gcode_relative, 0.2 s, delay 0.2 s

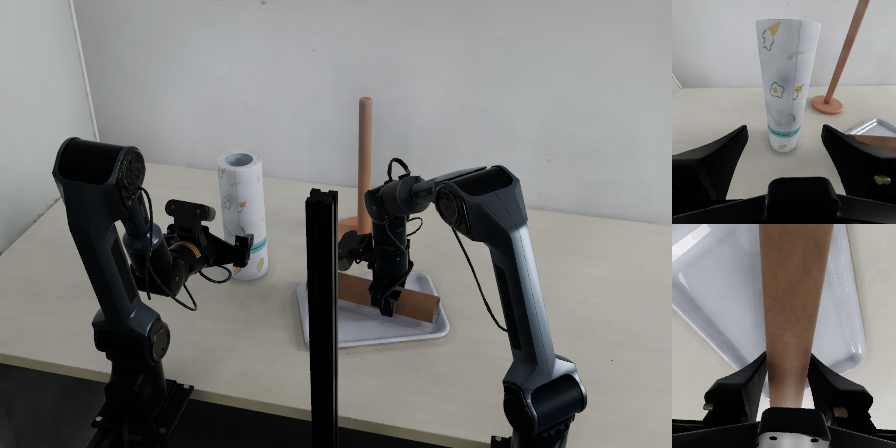R 314 -39 39, 11 -3 -99, 98 -14 11, 49. L 301 271 138, 96 -7 -28, -7 -100 0, 100. Camera -758 -196 906, 81 20 -55, 23 -97 0

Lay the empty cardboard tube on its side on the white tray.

T1 G91 G1 X1.0 Y0.9 Z1.2 A0.4 B-0.1 C0.0 S42.9
